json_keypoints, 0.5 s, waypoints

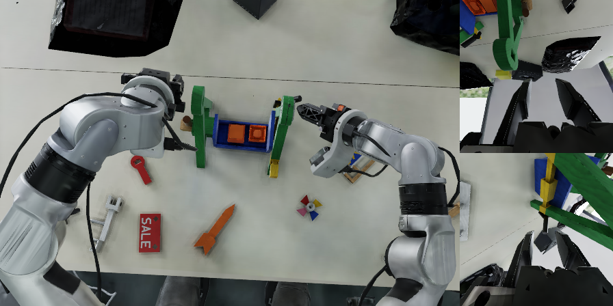R 411 -98 104, 48 56 -68, -3 78 62, 33. L 393 145 233, 64 3 -77, 5 100 8, 36. Camera 145 19 834, 24 2 -97, 10 -100 0
{"right": {"points": [353.8, -165.1, 185.9, 412.2, -119.1, 88.0, 410.4, -77.4, 120.9]}, "left": {"points": [315.8, 141.2, 325.3, 394.3, 172.7, 235.6, 391.6, 116.9, 231.2]}}

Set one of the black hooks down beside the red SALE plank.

{"right": {"points": [330.1, -177.0, 207.1, 388.4, -128.3, 110.3, 385.4, -86.5, 144.7]}, "left": {"points": [314.4, 185.6, 261.4, 356.4, 241.8, 159.8, 384.3, 190.9, 159.8]}}
